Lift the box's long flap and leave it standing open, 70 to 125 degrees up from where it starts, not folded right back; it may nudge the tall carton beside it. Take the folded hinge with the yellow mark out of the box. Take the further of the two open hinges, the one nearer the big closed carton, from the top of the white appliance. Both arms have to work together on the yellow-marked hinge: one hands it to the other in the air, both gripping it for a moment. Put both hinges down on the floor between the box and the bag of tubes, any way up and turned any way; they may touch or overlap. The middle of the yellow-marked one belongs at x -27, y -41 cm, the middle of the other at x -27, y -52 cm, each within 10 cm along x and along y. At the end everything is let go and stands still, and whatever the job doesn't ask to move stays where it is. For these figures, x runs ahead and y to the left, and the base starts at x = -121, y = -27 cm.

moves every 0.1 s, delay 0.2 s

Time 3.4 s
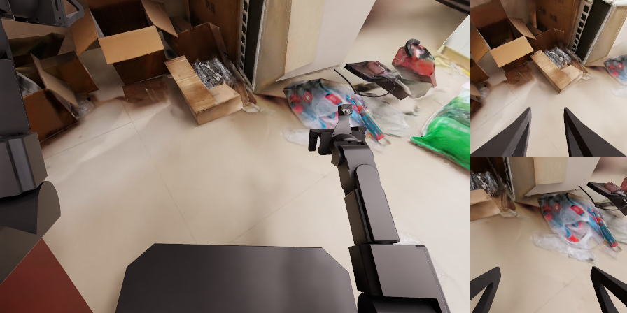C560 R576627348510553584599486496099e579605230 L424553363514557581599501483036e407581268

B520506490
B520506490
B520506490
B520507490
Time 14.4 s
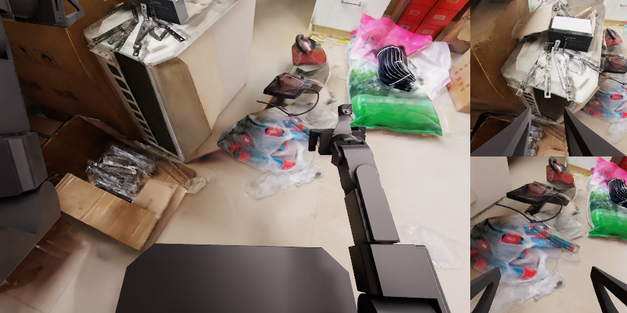C560 R573627346510553584599486496099e576604228 L421552361514557581599501483036e404581266

B505515485
B503510491
B502506495
hold
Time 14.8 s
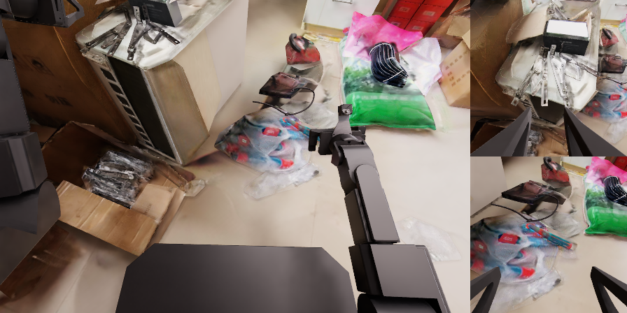C560 R574626349510553584599486497099e578604231 L422552363513557581599501484036e405580268

hold
hold
hold
hold
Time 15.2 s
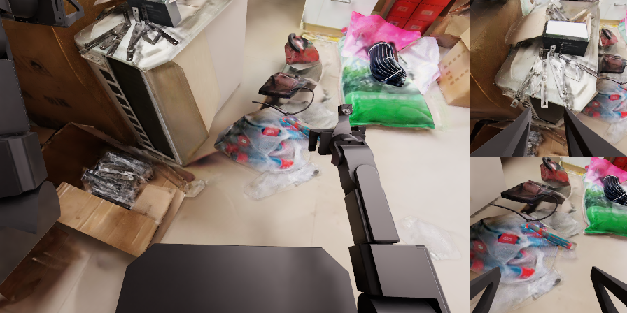C560 R574626349510553584599486497099e578604231 L422552363513557581599501484036e405580268

L500514508496499500500
L500527515491499501500
L502529516490499501500e492490507
L501527518490499501500e490486508
L499522517491500503500
L492519516492498502500
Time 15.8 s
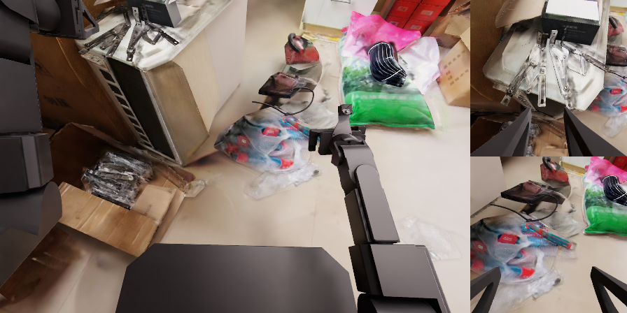C560 R574626349510553584599486497099e578604231 L424563367512566574599499485036e406579269

L493511510495499501500
L495509509496499501500e489487505
L497508509496499502500e488485506
L494508508496500504500
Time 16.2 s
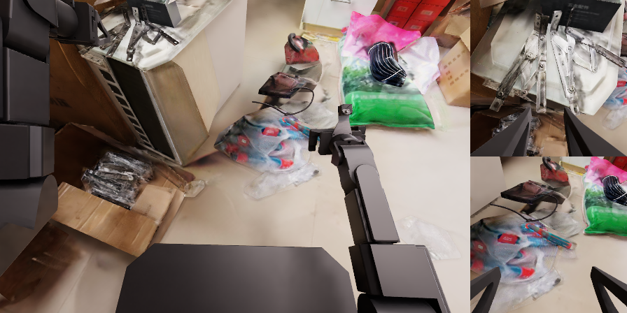C560 R574626349510553584599486497099e578604231 L424571372511573567599498486036e405576272

L492505508497499502500
L493504506497499501500
L495502506e491488504
L497502506499499501500e490487504
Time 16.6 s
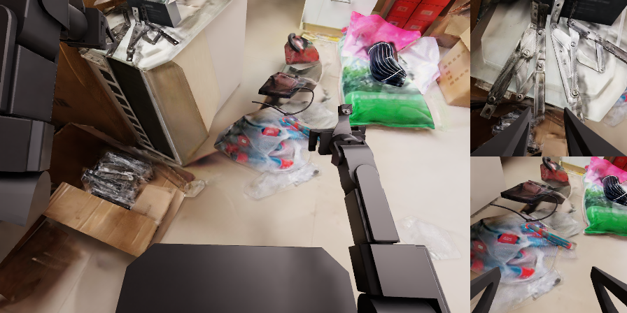C560 R574626349510553584599486497099e578604231 L424575374510577563599499486036e403573274

L493502504498499503500
L492500505498499502500
L494498504
L494496503
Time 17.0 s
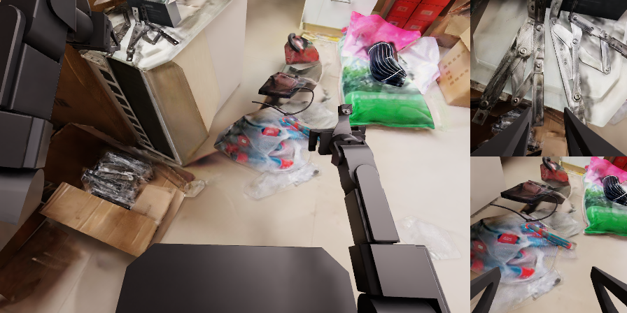C560 R574626349510553584599486497099e578604231 L424578376509579561599499486036e401571275

L495495502e493492501
L495495502e493492501
L493494502
L493493502
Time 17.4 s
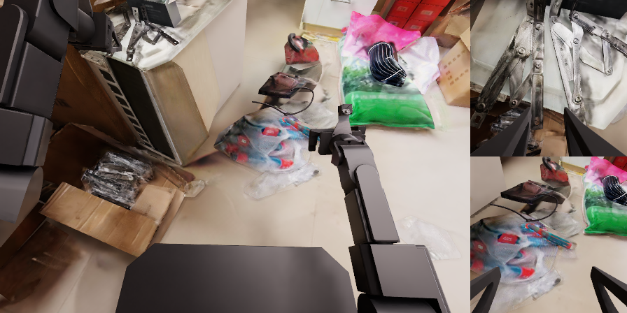C560 R574626349510553584599486497099e578604231 L425579376510579560599499486036e401570276

L493494502
L493494502
L493494502
L493494501
L494494501
L494494501
L494494502
L494494501
L494496502500499501500
L493499502498499501500
L493501503497500501500
L493501504497500501500
L494502503497499501500e491485505
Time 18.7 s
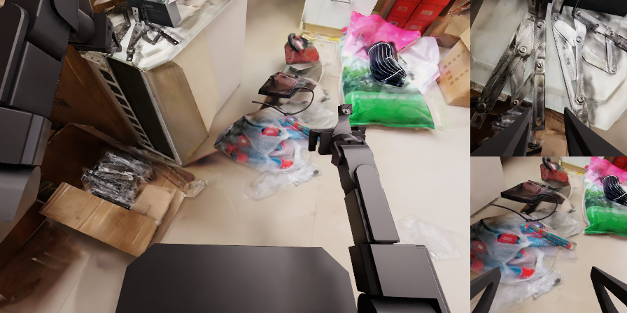C560 R574626349510553584599486497099e578604231 L424580376509580559599499486036e401569277

L495502503497499501500e490484505
L490502502496500504500
L491501503496500502500
L492499502
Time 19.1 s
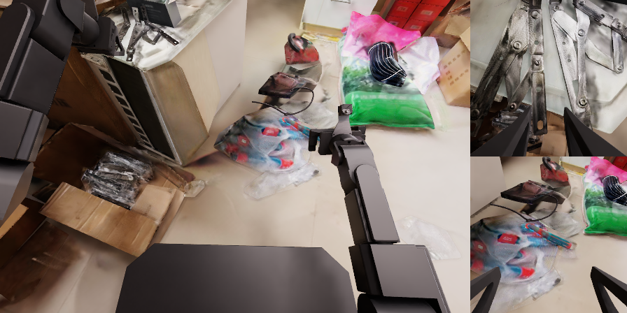C560 R574626349510553584599486497099e578604231 L424582377509584554599499486036e399566278

L493497502
L494495501
L495495501
L495495501
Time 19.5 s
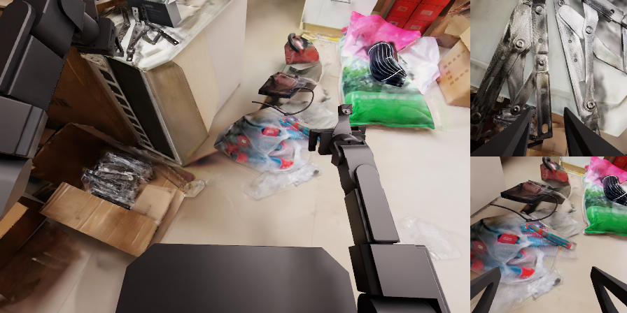C560 R574626349510553584599486497099e578604231 L423584377508585552599499486036e399564279

L495494501
L495495501
L495495501
L495495501
L495495501
L495495501
L496497501
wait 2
L499500500500499500464
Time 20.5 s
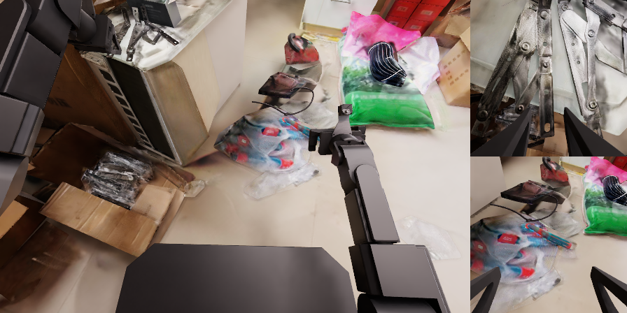C560 R574626349510553584599486497099e578604231 L422582378508585552599500486036e399564279

L499500500500499500464
L500500500500500500478
L500500500500500500486
L500500500500500500486
